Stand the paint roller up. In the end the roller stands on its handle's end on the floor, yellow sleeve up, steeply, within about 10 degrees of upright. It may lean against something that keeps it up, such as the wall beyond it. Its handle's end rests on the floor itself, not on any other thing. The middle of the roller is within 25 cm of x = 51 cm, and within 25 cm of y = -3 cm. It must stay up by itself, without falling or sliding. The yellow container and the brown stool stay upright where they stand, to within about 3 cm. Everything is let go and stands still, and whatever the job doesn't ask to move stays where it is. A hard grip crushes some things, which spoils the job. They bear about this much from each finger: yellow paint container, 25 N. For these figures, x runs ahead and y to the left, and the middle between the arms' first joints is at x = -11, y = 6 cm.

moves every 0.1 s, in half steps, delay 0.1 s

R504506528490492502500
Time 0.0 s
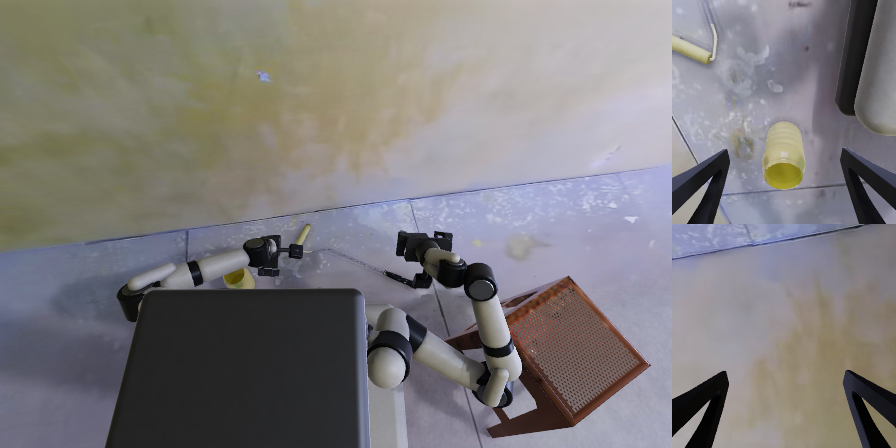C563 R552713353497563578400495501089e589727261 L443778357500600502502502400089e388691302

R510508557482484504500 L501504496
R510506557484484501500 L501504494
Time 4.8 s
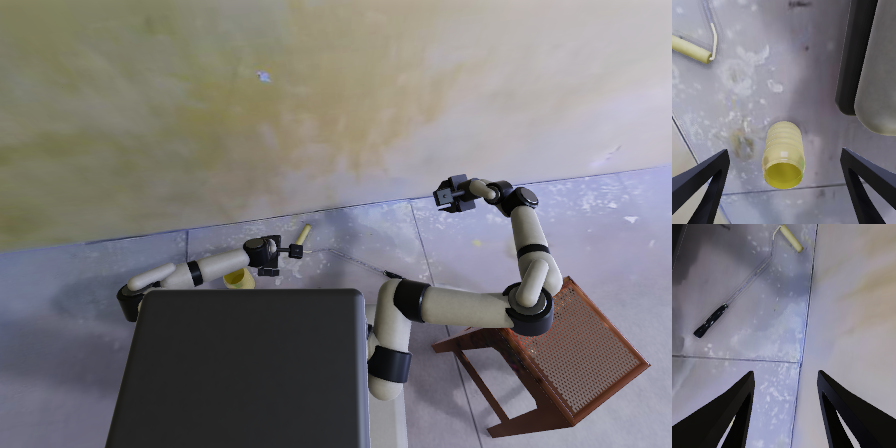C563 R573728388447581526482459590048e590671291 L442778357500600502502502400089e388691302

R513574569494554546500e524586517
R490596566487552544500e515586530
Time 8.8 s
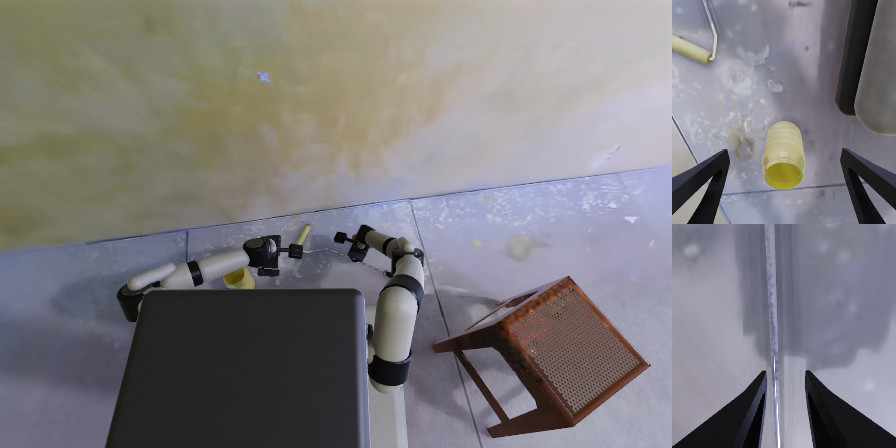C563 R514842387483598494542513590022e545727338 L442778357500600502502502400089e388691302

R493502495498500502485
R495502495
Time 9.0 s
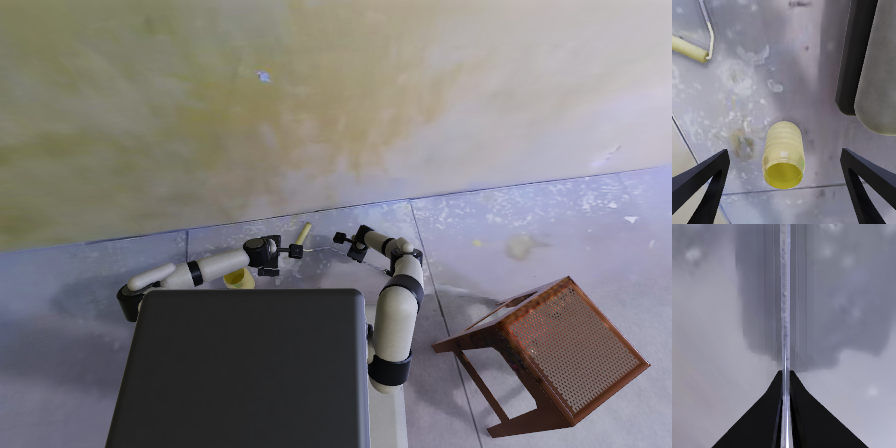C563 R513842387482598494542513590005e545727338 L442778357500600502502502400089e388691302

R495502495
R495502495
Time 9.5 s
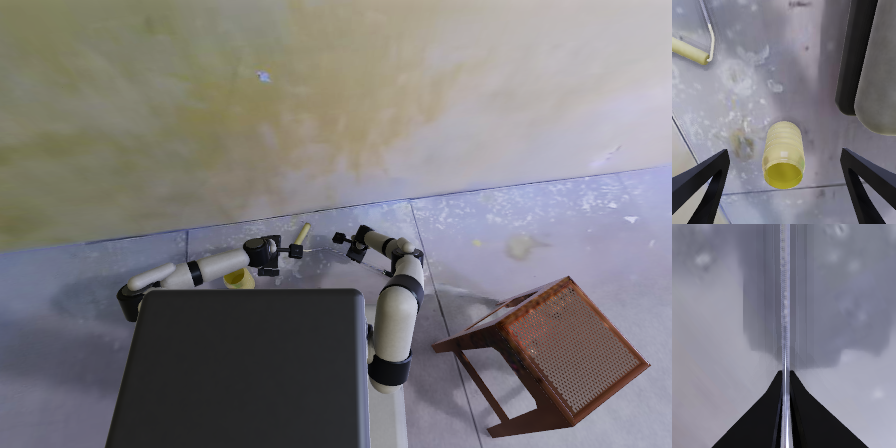C563 R511841385480598492542515590005e546726337 L442778357500600502502502400089e388691302

R511404514
R516432515
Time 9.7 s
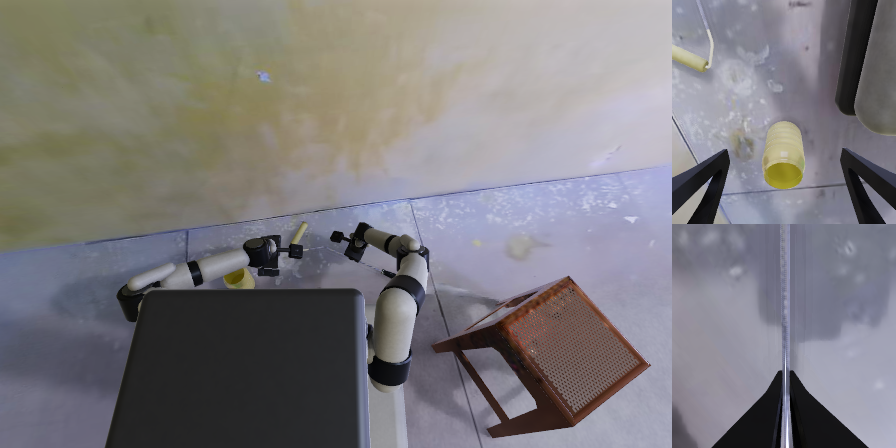C563 R510833384479597492541517590005e550722338 L442778357500600502502502400089e388691302

R513474514
R508500500
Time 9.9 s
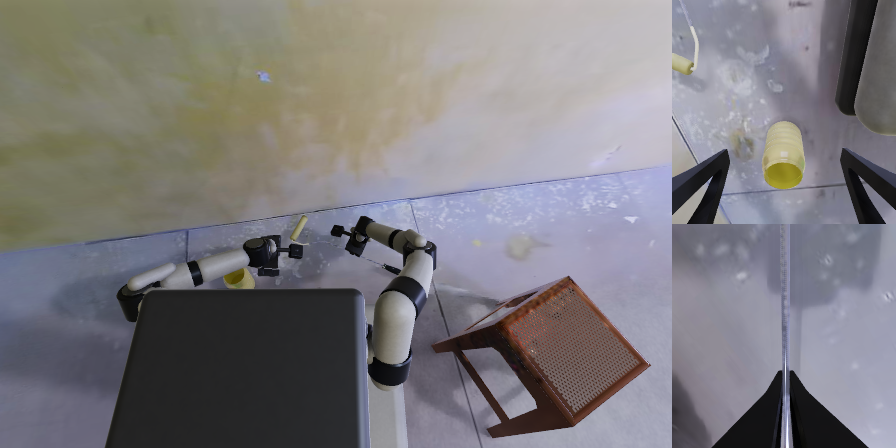C563 R511827387480598494541514590005e552717338 L442778357500600502502502400089e388691302

R505502495
R503500497
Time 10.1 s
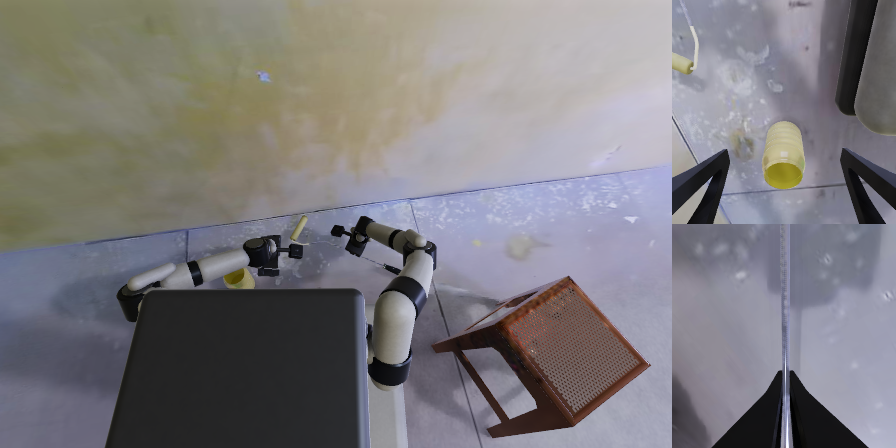C563 R511827387480598493541515590005e552717338 L442778357500600502502502400089e388691302

R506500499
R504500501
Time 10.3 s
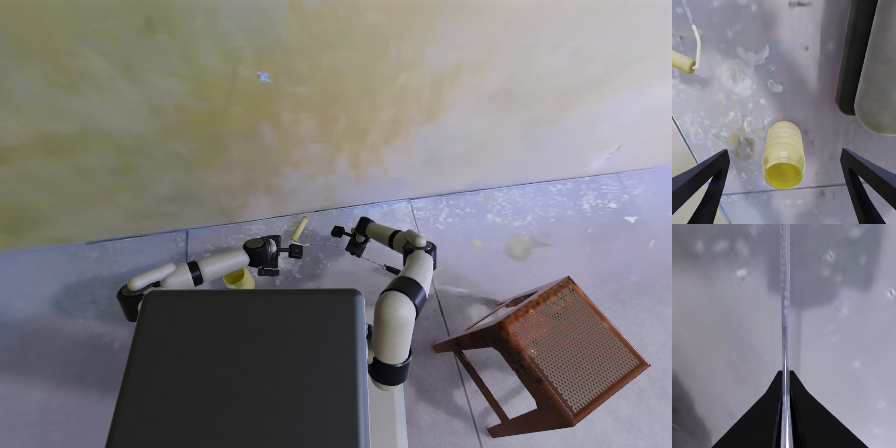C563 R511828386480598493541515590005e552718338 L442778357500600502502502400089e388691302

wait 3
R503464497512504508505
R507428492522508518500
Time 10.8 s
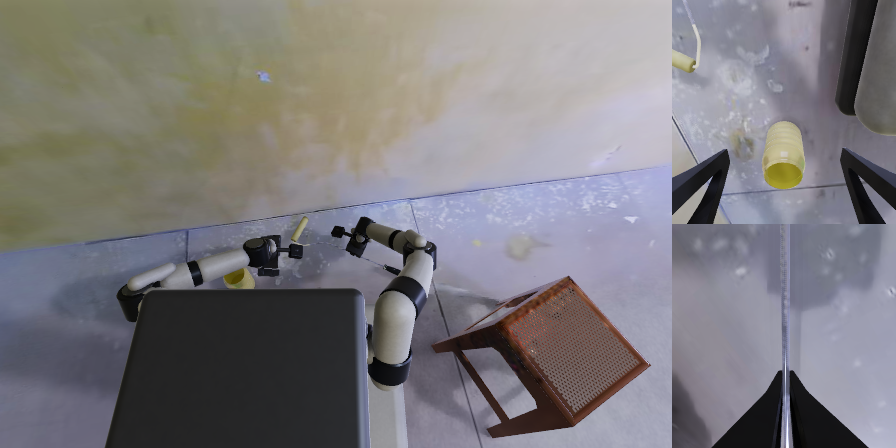C563 R511827386480598494542514590005e554717337 L442778357500600502502502400089e388691302

R517412502529510522500
R526416517531512522500
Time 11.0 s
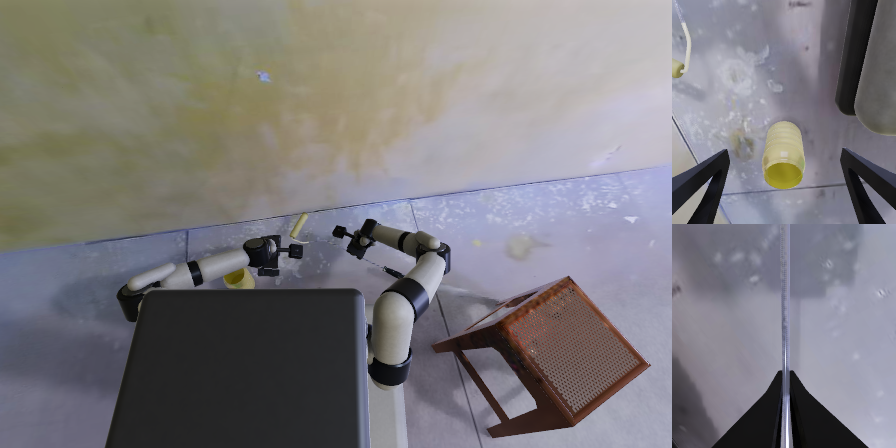C563 R511819384473596503544510590005e562712334 L442778357500600502502502400089e388691302

R525422521530514524500
R519428522528514525500
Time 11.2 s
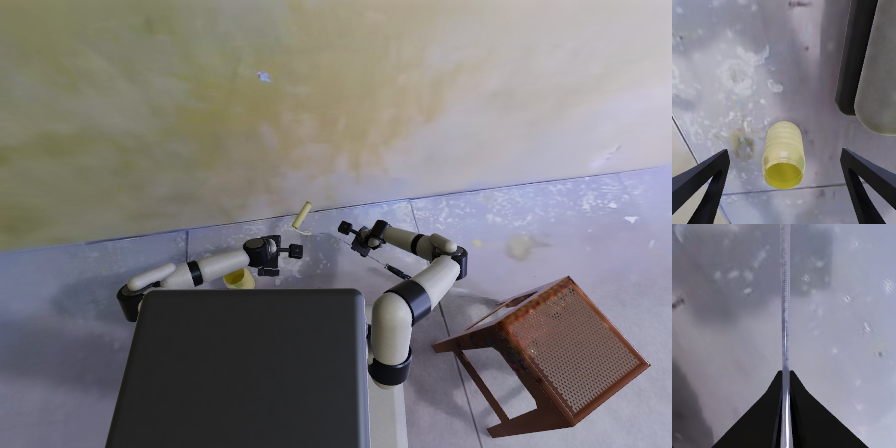C563 R514811386466593515547503588005e570707329 L442778357500600502502502400089e388691302

R522434526528516525500
R521434530530516524500
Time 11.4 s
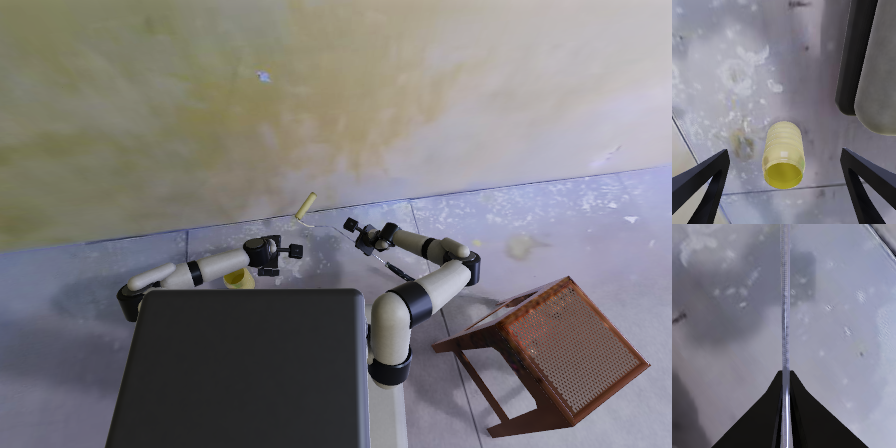C563 R516805388459588525551499586005e575704324 L442778357500600502502502400089e388691302

R518438537528516525500
R516442537528518527500
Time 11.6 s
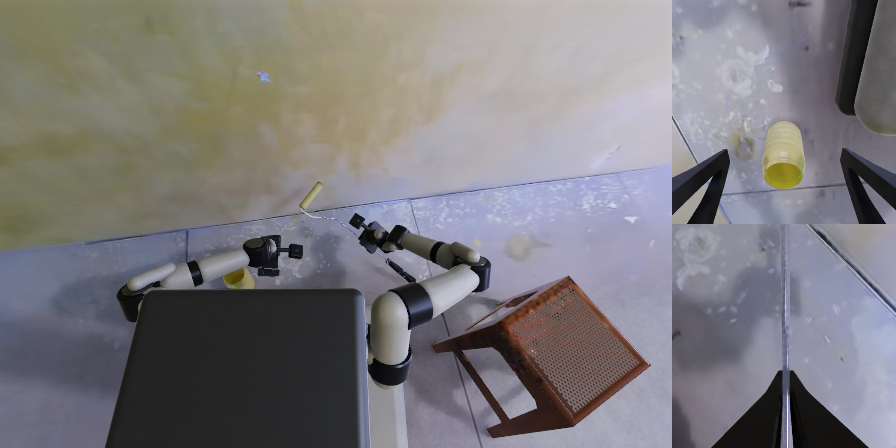C563 R518798391454581537556495582005e579702320 L442778357500600502502502400089e388691302

R516446537528518527500
R518450535526518525500
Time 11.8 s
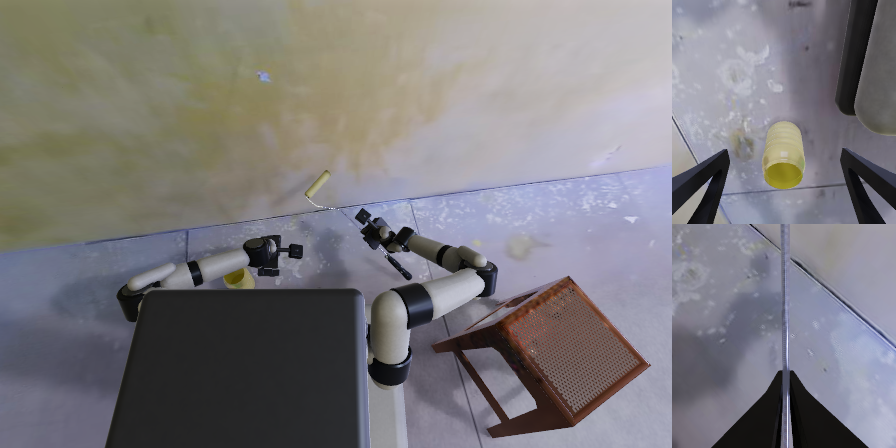C563 R520792395450572547562492578005e581701317 L442778357500600502502502400089e388691302

R517450541526520525500
R516452544526520525500
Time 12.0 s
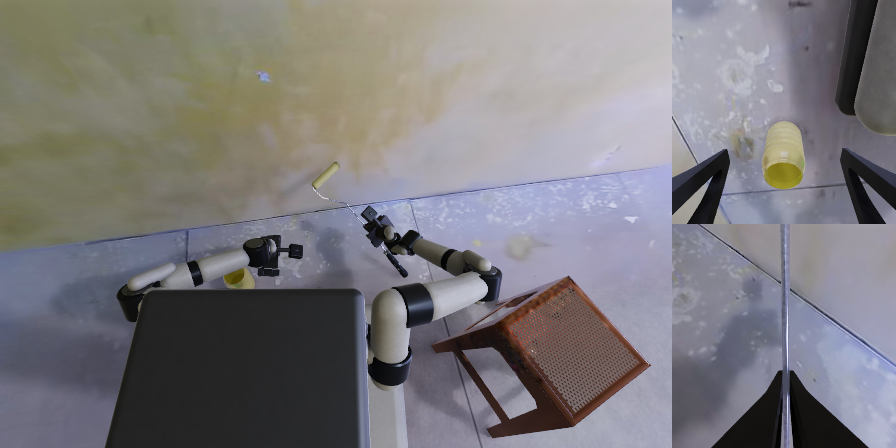C563 R522788399448563557568491573005e583702315 L442778357500600502502502400089e388691302

R514454546526520525500
R516458548526520525500
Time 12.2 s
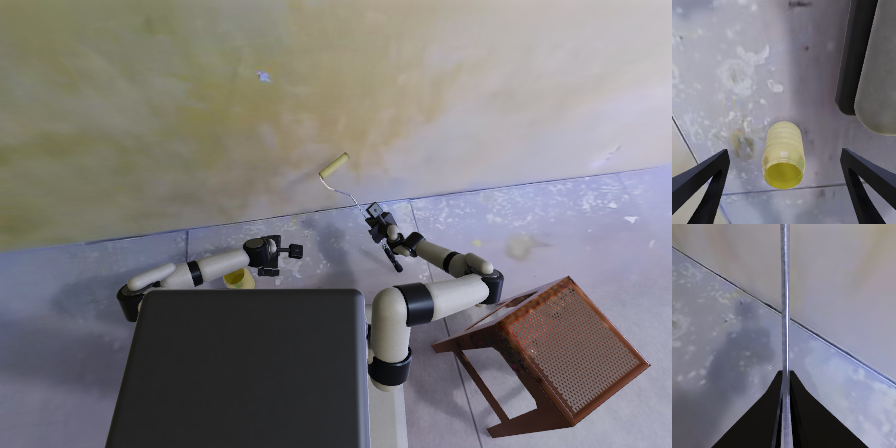C563 R524783403447553566574491567005e584703314 L442778357500600502502502400089e388691302

R519460551526520525500
R524466554525522523500
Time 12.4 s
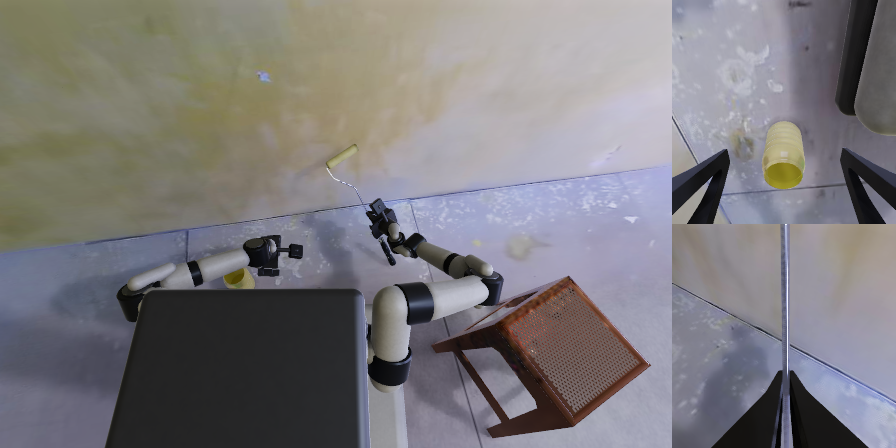C563 R525778408448542574579492561005e584705313 L442778357500600502502502400089e388691302

R521470557525524523500
R510470557525522523500
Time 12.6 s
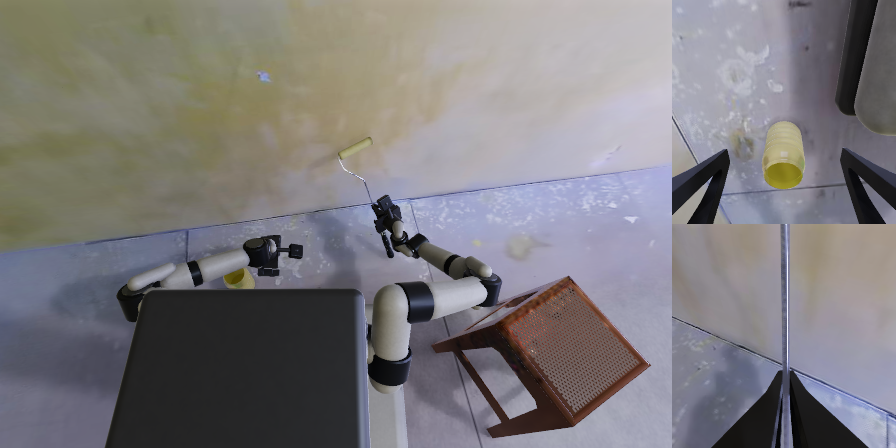C563 R530775414452532582585492552005e584709314 L442778357500600502502502400089e388691302

R510474563525522523500
R515480568527524523500
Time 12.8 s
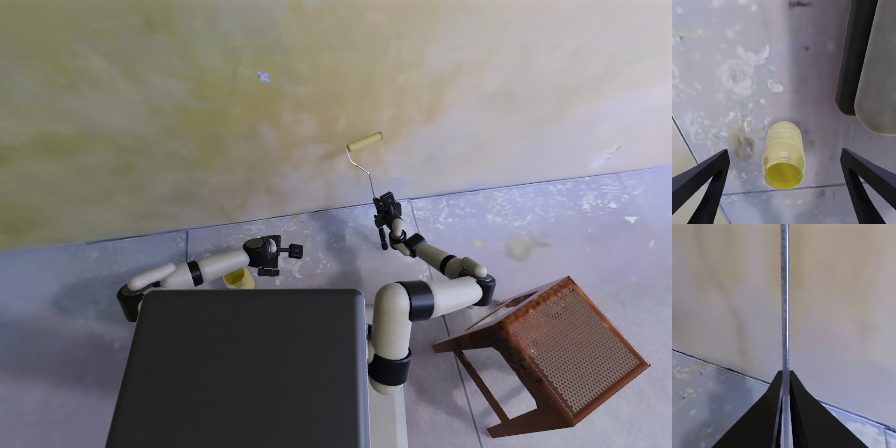C563 R531772420457521588589495545005e582714316 L442778357500600502502502400089e388691302

R505486542518514515500
R496500538510508510500
